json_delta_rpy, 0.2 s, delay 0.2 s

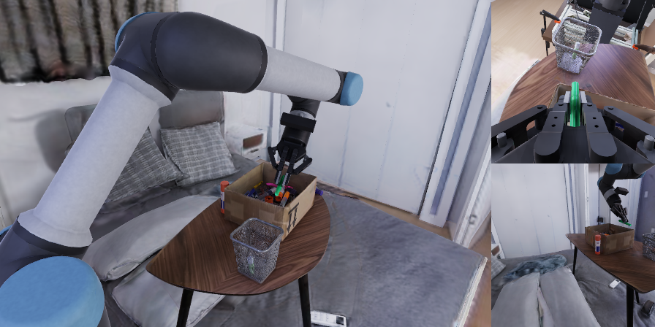R 571 -27 164, -69 -8 -72, -28 95 16, 10. Camera -88 -359 544, 75 51 -42, 57 -82 1

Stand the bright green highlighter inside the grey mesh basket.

{"arm": {"position": {"x": -28.9, "y": -7.8, "z": 5.1}, "rotation": {"roll": 4.8, "pitch": -9.5, "yaw": 1.5}, "grip": 0.00}}
